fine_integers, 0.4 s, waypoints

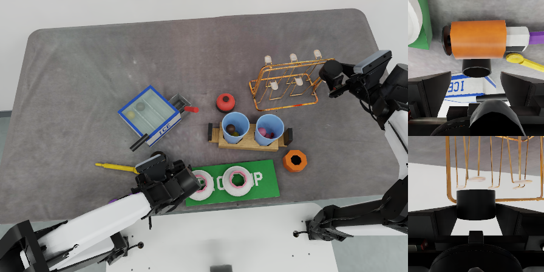R 437 -373 183, 84 40 -36, -42 91 2, 54. L 215 160 58, 64 20 -74, -30 95 0, 72. Camera 35 33 796, 35 -2 -94, -8 -100 -1
43719,-37302,18251,-4016,19133,3075,5361,21537,16030,5807,-3677,23842,1386,7228

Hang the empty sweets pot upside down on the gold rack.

43716,-37300,17604,-4027,19122,3071,3818,21531,16134,5922,-3645,23783,1436,7226
